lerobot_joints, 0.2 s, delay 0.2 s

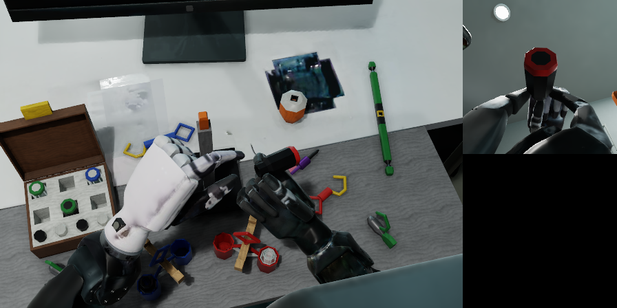R joints -17 -8 27 -12 73 -2 5, 388 -19 286, 1 43 90, 95 27 -14, 17, tips 3 91 172, 5 133 184, -7 91 119, -27 92 121, -46 95 119. L joints -38 36 -36 -20 27 -8 20, 381 19 316, 15 -96 -24, 22 -20 95, 35, tips 14 101 164, 16 159 170, 22 103 108, 41 105 108, 58 110 104. Camera 107 80 868, 47 -10 -88, -20 -98 0
{"right_j1.pos": -17.2, "right_j2.pos": -7.9, "right_j3.pos": 27.5, "right_j4.pos": -11.6, "right_j5.pos": 73.3, "right_j6.pos": -2.2, "right_j7.pos": 4.6, "right_grip.pos": 18, "right_thumb_x.pos": 3.0, "right_thumb_y.pos": 90.8, "right_thumb_z.pos": 172.2, "right_index_x.pos": 5.1, "right_index_y.pos": 133.0, "right_index_z.pos": 183.8, "right_middle_x.pos": -7.4, "right_middle_y.pos": 90.9, "right_middle_z.pos": 119.2, "right_ring_x.pos": -27.5, "right_ring_y.pos": 92.1, "right_ring_z.pos": 121.2, "right_little_x.pos": -45.8, "right_little_y.pos": 95.0, "right_little_z.pos": 119.3, "left_j1.pos": -37.8, "left_j2.pos": 36.2, "left_j3.pos": -35.9, "left_j4.pos": -20.4, "left_j5.pos": 27.1, "left_j6.pos": -8.0, "left_j7.pos": 19.8, "left_grip.pos": 37, "left_thumb_x.pos": 13.7, "left_thumb_y.pos": 100.6, "left_thumb_z.pos": 164.4, "left_index_x.pos": 16.0, "left_index_y.pos": 159.3, "left_index_z.pos": 170.4, "left_middle_x.pos": 21.7, "left_middle_y.pos": 102.7, "left_middle_z.pos": 107.9, "left_ring_x.pos": 41.2, "left_ring_y.pos": 105.1, "left_ring_z.pos": 108.2, "left_little_x.pos": 57.9, "left_little_y.pos": 109.7, "left_little_z.pos": 104.5}

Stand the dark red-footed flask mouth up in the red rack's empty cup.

{"right_j1.pos": -19.0, "right_j2.pos": -3.6, "right_j3.pos": 25.7, "right_j4.pos": -10.5, "right_j5.pos": 82.1, "right_j6.pos": 2.1, "right_j7.pos": 7.5, "right_grip.pos": 6, "right_thumb_x.pos": 3.0, "right_thumb_y.pos": 90.8, "right_thumb_z.pos": 172.2, "right_index_x.pos": 5.1, "right_index_y.pos": 132.9, "right_index_z.pos": 183.8, "right_middle_x.pos": -7.4, "right_middle_y.pos": 90.9, "right_middle_z.pos": 119.2, "right_ring_x.pos": -27.5, "right_ring_y.pos": 92.1, "right_ring_z.pos": 121.2, "right_little_x.pos": -45.8, "right_little_y.pos": 95.0, "right_little_z.pos": 119.3, "left_j1.pos": -38.0, "left_j2.pos": 36.4, "left_j3.pos": -36.2, "left_j4.pos": -20.4, "left_j5.pos": 27.0, "left_j6.pos": -7.9, "left_j7.pos": 20.1, "left_grip.pos": 36, "left_thumb_x.pos": 13.7, "left_thumb_y.pos": 100.8, "left_thumb_z.pos": 164.3, "left_index_x.pos": 16.0, "left_index_y.pos": 158.8, "left_index_z.pos": 170.4, "left_middle_x.pos": 21.7, "left_middle_y.pos": 102.7, "left_middle_z.pos": 107.9, "left_ring_x.pos": 41.2, "left_ring_y.pos": 105.1, "left_ring_z.pos": 108.2, "left_little_x.pos": 57.9, "left_little_y.pos": 109.7, "left_little_z.pos": 104.5}
